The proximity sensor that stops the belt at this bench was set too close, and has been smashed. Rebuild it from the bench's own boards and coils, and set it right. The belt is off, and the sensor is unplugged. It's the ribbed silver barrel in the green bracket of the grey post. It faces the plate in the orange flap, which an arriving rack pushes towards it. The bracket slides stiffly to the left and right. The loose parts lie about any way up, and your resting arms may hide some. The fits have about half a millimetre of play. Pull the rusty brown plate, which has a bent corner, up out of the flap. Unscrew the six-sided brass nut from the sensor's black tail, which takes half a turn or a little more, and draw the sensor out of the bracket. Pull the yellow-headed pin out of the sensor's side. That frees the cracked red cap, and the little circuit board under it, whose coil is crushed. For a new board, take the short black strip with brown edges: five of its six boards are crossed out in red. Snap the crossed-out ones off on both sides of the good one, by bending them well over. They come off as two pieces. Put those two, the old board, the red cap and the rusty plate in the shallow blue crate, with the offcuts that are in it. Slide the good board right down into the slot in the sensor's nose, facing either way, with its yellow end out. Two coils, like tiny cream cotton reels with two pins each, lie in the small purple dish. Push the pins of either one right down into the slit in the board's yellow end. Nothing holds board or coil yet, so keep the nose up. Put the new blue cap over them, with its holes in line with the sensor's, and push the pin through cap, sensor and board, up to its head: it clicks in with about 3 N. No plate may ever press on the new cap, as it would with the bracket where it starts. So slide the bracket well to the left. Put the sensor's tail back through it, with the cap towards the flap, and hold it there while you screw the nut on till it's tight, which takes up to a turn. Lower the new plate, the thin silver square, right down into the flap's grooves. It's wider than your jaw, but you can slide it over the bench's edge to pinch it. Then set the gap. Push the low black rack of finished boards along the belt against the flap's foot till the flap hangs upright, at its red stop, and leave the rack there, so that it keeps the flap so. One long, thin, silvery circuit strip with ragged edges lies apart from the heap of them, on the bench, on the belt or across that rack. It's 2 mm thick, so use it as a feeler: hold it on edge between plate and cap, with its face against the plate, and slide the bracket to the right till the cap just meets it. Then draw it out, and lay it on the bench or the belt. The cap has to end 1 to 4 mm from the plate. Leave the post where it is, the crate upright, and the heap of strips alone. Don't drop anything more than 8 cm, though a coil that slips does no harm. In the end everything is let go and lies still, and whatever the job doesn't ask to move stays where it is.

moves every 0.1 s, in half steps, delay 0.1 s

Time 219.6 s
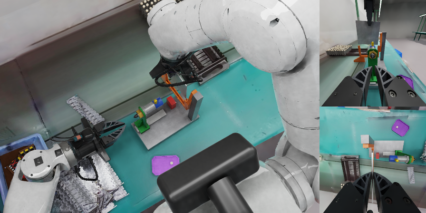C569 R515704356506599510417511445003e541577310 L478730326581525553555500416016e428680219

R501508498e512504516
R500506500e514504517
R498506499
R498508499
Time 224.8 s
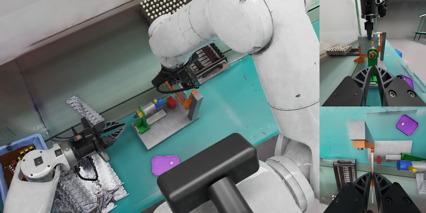C569 R516723358509599505417510445003e537589323 L478730326581525553555500416016e428680219

R499508502
R499508502
R500508500
R500508500
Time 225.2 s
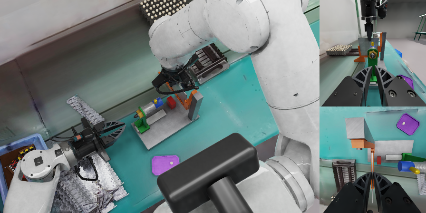C569 R516724358509599505417510445003e537591324 L478730326581525553555500416016e428680219

R499508502
R499506502
R500506500
R500506500
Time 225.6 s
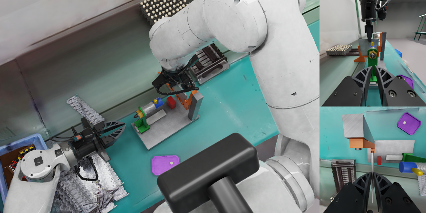C569 R517726358509599505417510445003e537591324 L478730326581525553555500416016e428680219

R500508500
R500508500
R500500500
hold
R500498500
hold
R500500500500500500516
R500500500500500500516
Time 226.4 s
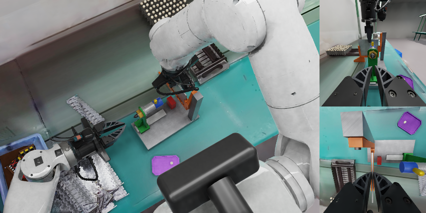C569 R517726358509599505417510445006e537592325 L478730326581525553555500416016e428680219

R500498500500500500512
hold
hold
hold
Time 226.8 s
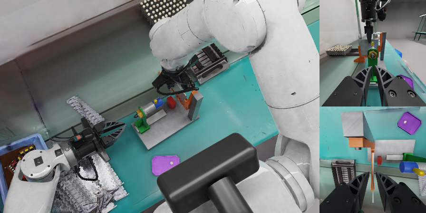C569 R517726358509599506417510445017e537591324 L478730326581525553555500416016e428680219

hold
R499488497
R497478496
R496462498
R500450500
R532450520
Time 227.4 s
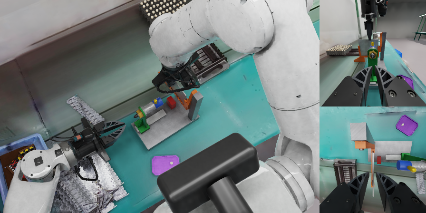C569 R517720358509599505417510445017e539588322 L478730326581525553555500416016e428680219

R567456537
R590464547
R594470549
R582478543
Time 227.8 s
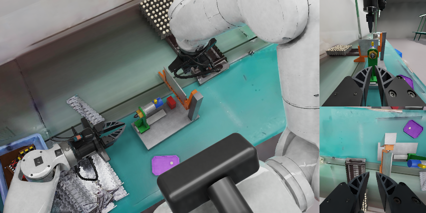C569 R532711366509599506418511444017e549582322 L478730326581525553555500416016e428680219

R566484534
R543488521
R530490516
R512494511
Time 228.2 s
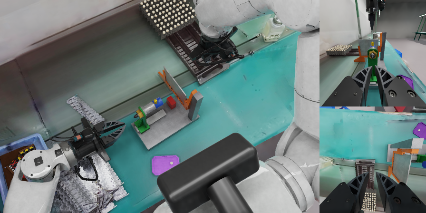C569 R542709371509599505417510445017e557580324 L478730326581525553555500416016e428680219

R503498506
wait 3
Re502500501
R495502502501504503500e501502503
R488504500499508506500e502504505
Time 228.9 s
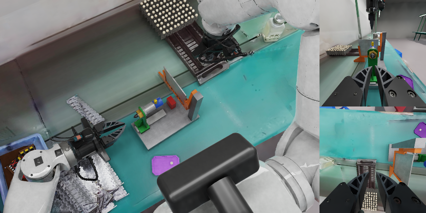C569 R543708372508600505416510446017e558580324 L478730326581525553555500416016e428680219

R481508501498512508500e502506508
R476510503498516512500e503510511
R473512503497520514500e504510514
R471512507496524516500e506512515
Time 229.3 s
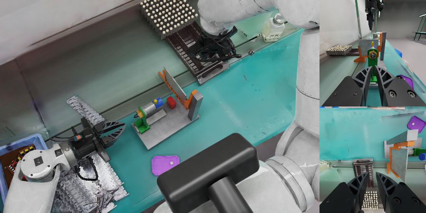C569 R538710372500600503410501456017e559582326 L478730326581525553555500416016e428680219

R467514509498528517500e505514516
R464514512497530519500e506516517
R461514513496532520500e507518520
R460512519496536520500e507520520
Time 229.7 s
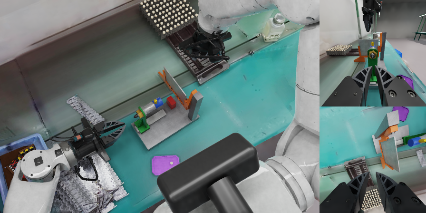C569 R531713374487599501404487477017e560585329 L478730326581525553555500416016e428680219

R461512522493540521500e509522521
R462512527495544522500e509524521
R466512534495546522500e511524522
R467512534492548523500e511526522
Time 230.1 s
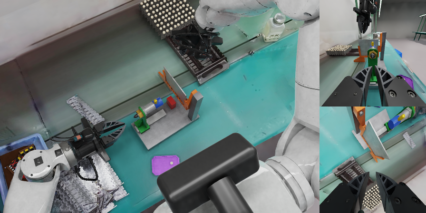C569 R523715379472596504405471509017e562589333 L478730326581525553555500416016e428680219

R472512542492550523500e513528523
R478512545490550522500e513528523
R483512548490552522500e513530521
R488512551490554522500e513530521
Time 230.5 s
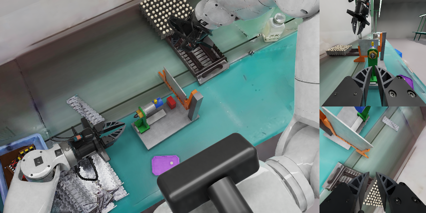C569 R517717388458590511421458545017e565594338 L478730326581525553555500416016e428680219

R494514552488556521500e514530519
R502516554487556520500e514532519
R510516553486556522500e515532518
R516518554487558520500e515532518
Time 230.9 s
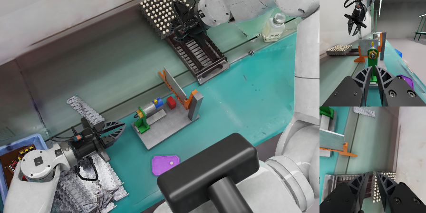C569 R517719399450584522454453576017e567600341 L478730326581525553555500416016e428680219

R523520554485558519500e516532516
R526522548485556519500e515532515
R533524548485554519500e516532513
R535524544485552519500e517530511
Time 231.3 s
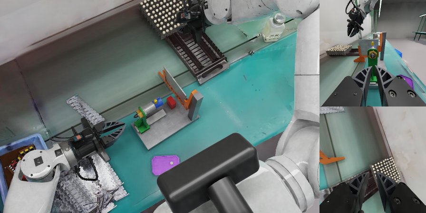C569 R522723410450580534496459591017e571606344 L478730326581525553555500416016e428680219

R540524543486552517500e517530511
R541524537484550516500e518528510
R543524533483548518500e516528509
R543524533486546517500e516526509
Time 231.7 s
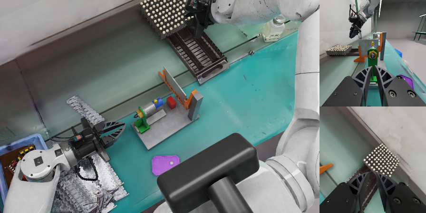C569 R530727418454578543535472589017e574612346 L478730326581525553555500416016e428680219

R545524527487544516500e515526506
R542522523487542516500e515522506
R539522521489538517500e513522505
R538520519490534515500e511520504
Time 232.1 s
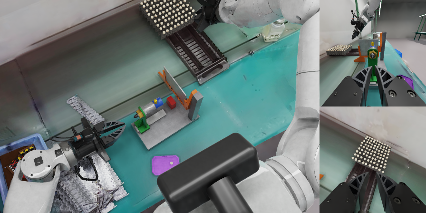C569 R539731424459577549563485576017e577616347 L478730326581525553555500416016e428680219

R535518515491530513500e511518504
R532516513491528511500e511516501
R527516508492524510500e510514503
R521512507493520508500e508512502
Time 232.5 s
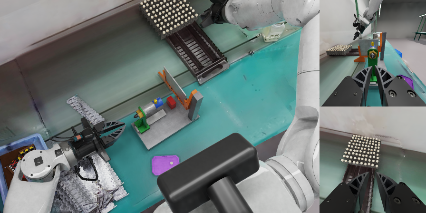C569 R545735426463576553578495562017e579620348 L478730326581525553555500416016e428680219

R518508508494516506500e506510501
R513506505497512505500e504508500
R508504502498506504500e502504501
R503504499e500504500
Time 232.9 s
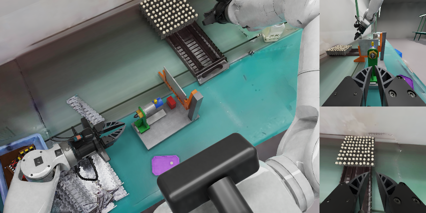C569 R548736428465576554583500555017e580621348 L478730326581525553555500416016e428680219

hold
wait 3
R504494502e503498499
R517478511503498499500e514488496
R534452526507496499500e530476491
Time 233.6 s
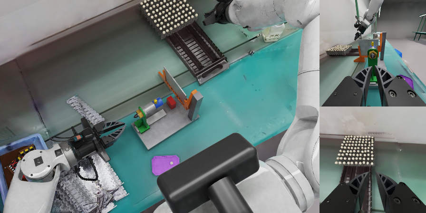C569 R549734428464576554583499556017e582620347 L478730326581525553555500416016e428680219

R555430533508496498500e547466485
R572414535510494499500e560458478
R587404529510494499500e572456469
R603402520510494499500e583458461
